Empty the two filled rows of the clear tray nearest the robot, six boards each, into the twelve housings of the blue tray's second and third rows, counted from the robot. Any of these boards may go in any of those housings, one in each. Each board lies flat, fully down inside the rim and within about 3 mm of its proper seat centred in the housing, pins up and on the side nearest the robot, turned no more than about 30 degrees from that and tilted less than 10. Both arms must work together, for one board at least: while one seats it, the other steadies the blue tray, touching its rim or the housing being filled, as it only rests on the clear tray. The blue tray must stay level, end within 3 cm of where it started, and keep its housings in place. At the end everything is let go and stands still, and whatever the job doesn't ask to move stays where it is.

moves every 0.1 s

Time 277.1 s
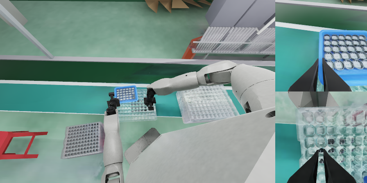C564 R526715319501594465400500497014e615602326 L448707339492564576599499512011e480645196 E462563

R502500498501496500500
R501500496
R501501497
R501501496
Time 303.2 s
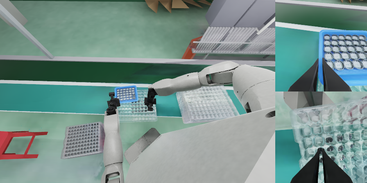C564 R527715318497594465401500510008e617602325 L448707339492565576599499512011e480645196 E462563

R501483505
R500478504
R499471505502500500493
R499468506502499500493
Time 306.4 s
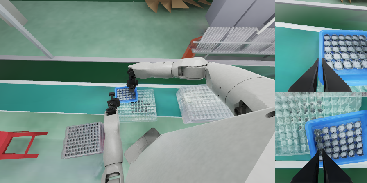C564 R489700355499594466400500503008e580605334 L448707339492565576599499512011e480645196 E462563

hold
hold
hold
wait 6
R502502498
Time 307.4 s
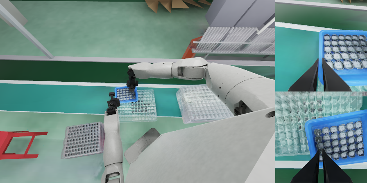C564 R489701355499594466400500503008e580605334 L448707339492565576599499512011e480645196 E462563

R503505496
R504506495
R504506495
R503505497
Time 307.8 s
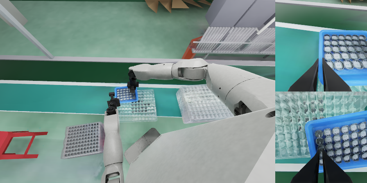C564 R490704353499594466400500503008e581606333 L448707339492565576599499512011e480645196 E462563

R501503498
R501502498
R500503498
hold
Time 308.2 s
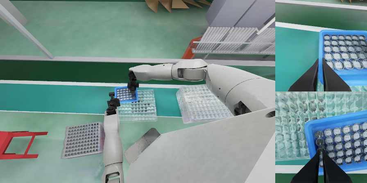C564 R490705353499594466400500503008e580606332 L448707339492565576599499512011e480645196 E462563

hold
R500498500
R500497500
R499497500
R500498501
R500498500
R500498500
R500498500
R500498501
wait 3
R498497501
R497496503
R498500501
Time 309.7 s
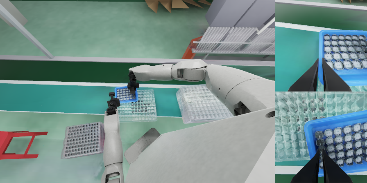C564 R490706352500594466400501503008e580607332 L448707339492565576599499512011e480645196 E462563

R500503498
R500502498
R500502499
R499502500
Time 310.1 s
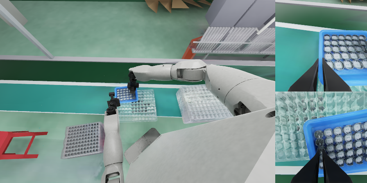C564 R490707353499594466400500503008e580607332 L448707339492565576599499512011e480645196 E462563

hold
hold
hold
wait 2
R500499499499500500514 L500499500500500500520
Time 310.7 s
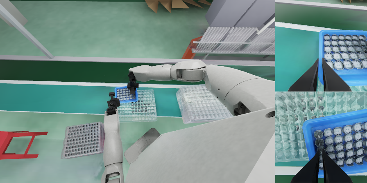C564 R490707353499594466400500503008e579607332 L448707339492565576599499512013e480645196 E462563

R500499500499500500507 L500499500500500500520
L500498500500500500513
hold
R500498499
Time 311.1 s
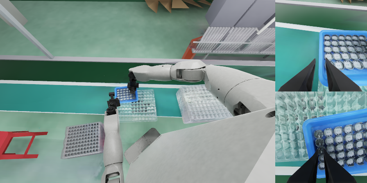C564 R490707353500594466400500503014e579607332 L448707339492564576599499512028e480645196 E462563

R500498499
R500498500
R500496502 L499499498
R499493504 L498500496499500500500
R499487504 L498492496
R501482504 L498484498
R509484491 L499476500
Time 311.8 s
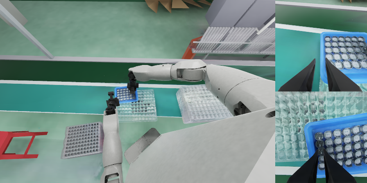C564 R490705351500594465400501501014e581607332 L447703339491565576599500512029e480645195 E462563

R519488482501500500500 L500474500
R527493475 L500475498
R530498473501499499500 L493478492
R531502470 L486479488
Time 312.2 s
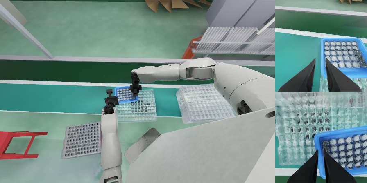C564 R497701342500594466400500501014e592604333 L446693339491564576599500512029e479645193 E462563

R528501470 L480481484
R518499482 L486488488
R519498483500499500500 L486494488
R522499478 L481497483
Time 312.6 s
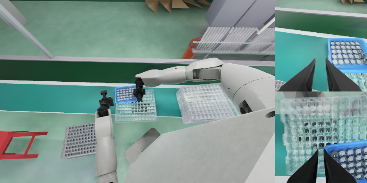C564 R504701332500594466400500500014e600603331 L438689334490564576599500513029e475644188 E462563

R525497472 L478497480
R521500482 L484499485
R521502481500499499500 L480498485
R521501478 L479496484
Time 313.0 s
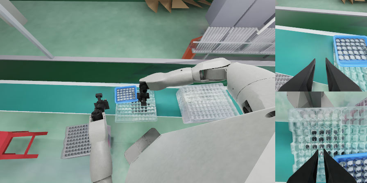C564 R512702323500594466400500498014e608602329 L429688328490564576599500513029e470644183 E462563

R522499472500499500500 L478495482
R518500483 L485498486
R514505488 L485498487
R509507489501499499500 L487496489
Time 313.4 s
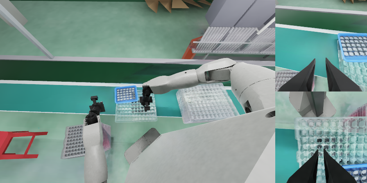C564 R518703316501594466400500497014e613601328 L422688322490565575599500513029e466643179 E462563

R508508488 L488496490
R506506490 L491497491
R505503493 L493499493
R503503496 L495498494
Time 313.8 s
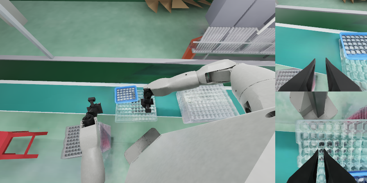C564 R520706313502594466400501496014e614602327 L419687319490565575599500513029e464642177 E462563

R500504498 L496497495
R500505499 L495498495
R499504498 L493498495
R499504498 L495497496
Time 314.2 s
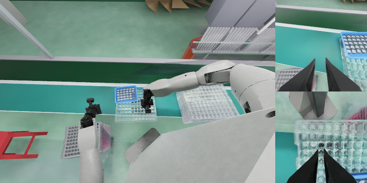C564 R519707312502594466400500496014e613603326 L417687318490565575599500513029e463642176 E462563

R500504498 L498498497
R501504498 L501498499
R501502499 L502498499
L502498500
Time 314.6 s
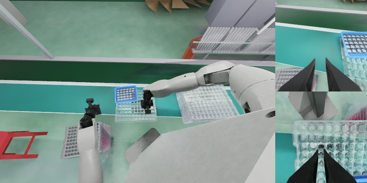C564 R519709311502594466400500496014e613603326 L417687317491565575599500512029e463642176 E462563

hold
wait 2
R501505499500499500500
R501511498
R501511496
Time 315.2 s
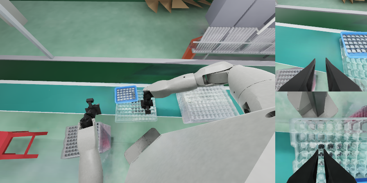C564 R520712312502594467400501497014e612604325 L417687317491565575599500512029e463642176 E462563

R501508493
R500505495
R500504497
R500503498
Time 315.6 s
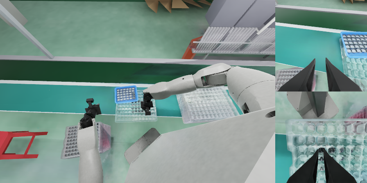C564 R520715310502594467400501496014e611606325 L417687317491565575599500512029e463642176 E462563

R499503498
R500501498
R500500499
R500499500499499500486
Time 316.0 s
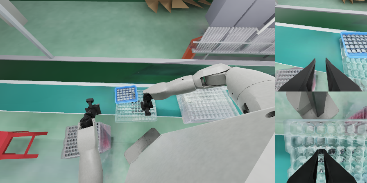C564 R520716309502594466400501496011e611607324 L417687317491565575599500512029e463642176 E462563

R500499500499499500486
R500499500500500501494
R500498500500500501494
R500498500500500500494
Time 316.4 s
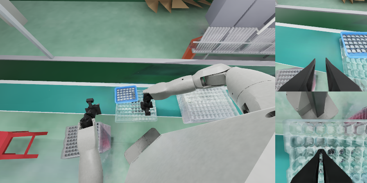C564 R519716309501594466400500496008e610607324 L417687317491565575599500512029e463642176 E462563

R501497502
R500496505
R500496507
R501496507
R501492505
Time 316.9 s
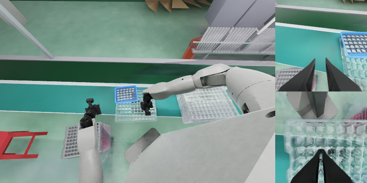C564 R519716309501594465400500495008e611606324 L417687317491565575599500512029e463642176 E462563

R500487504
R500481505
R500477505
R499470505
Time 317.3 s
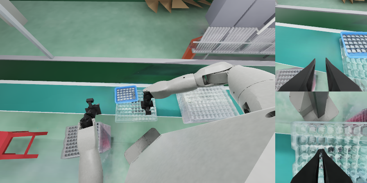C564 R520711310503594465400501494008e612605325 L417687317491565575599500512029e463642176 E462563

R499466506
R489464513501499501494
R481464519501498501494
R473474525
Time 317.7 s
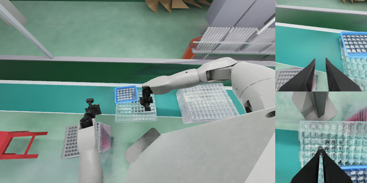C564 R517698315503594466400501494008e612600329 L417687317491565575599500512029e463642176 E462563

R470486528
R473495524
R473496524
R473496525499499500494
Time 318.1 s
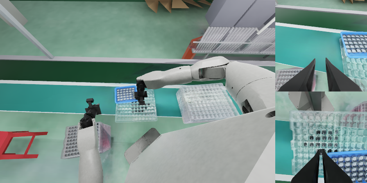C564 R506697326503594466400500493008e603601331 L417687317491565575599500512029e463642176 E462563

R474496524
R471495524
R470495525500499501494
R472495524
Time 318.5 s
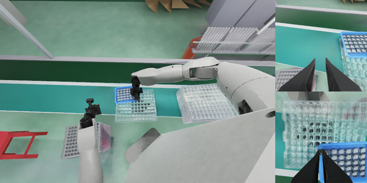C564 R497697335504594466400501492008e593603333 L417687317491565575599500512029e463642176 E462563

R472495523
R473496523500499501494
R475496522
R477498517
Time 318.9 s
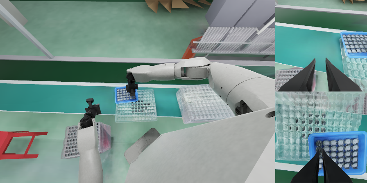C564 R489697343504594466400501491008e584604334 L417687317491565575599500512029e463642176 E462563

R481500513
R485501509
R490500506
R495501501
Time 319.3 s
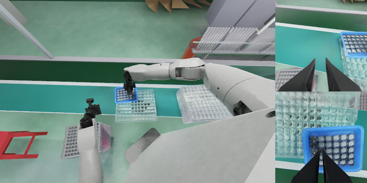C564 R484699347503594466400500491008e577605334 L417687317491565575599500512029e463642176 E462563

R499502498
R501504497
R500504497
R500504497500499499494
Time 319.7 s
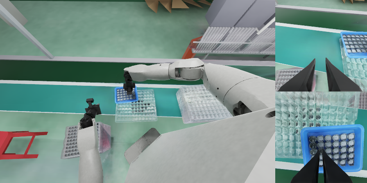C564 R483700347503594466400500492008e576606333 L417687317491565575599500512029e463642176 E462563

R500503496
R499503496
R500501497
hold
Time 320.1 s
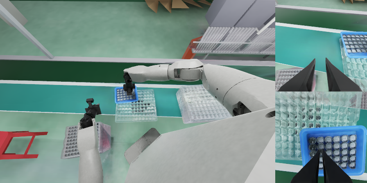C564 R483701346504594466400501491008e575607333 L417687317491565575599500512029e463642176 E462563

hold
R500498500
R500498500
R499498500
R500498500
R500498500
R500498500
R500498501
R500498501
R500498500
R500498500
R500500499
R500503497
R501505495
R501506493
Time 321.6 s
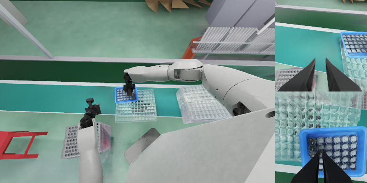C564 R483703345503594466400500490008e575607332 L417687317491565575599500512029e463642176 E462563

R501506494
R500505496
R500503498
hold
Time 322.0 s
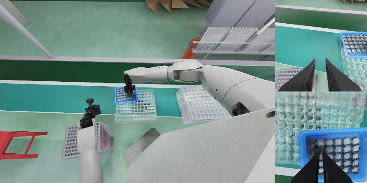C564 R483705344504594466400500490008e575608332 L417687317491565575599500512029e463642176 E462563

hold
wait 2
R500501499
R500503498
R500503499
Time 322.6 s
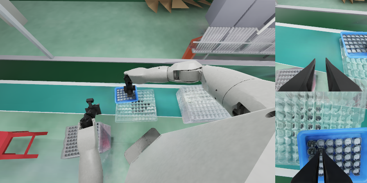C564 R483706344504594466400501491008e575608331 L417687317491565575599500512029e463642176 E462563

R500503499
R500502500
R500501501
R500500501
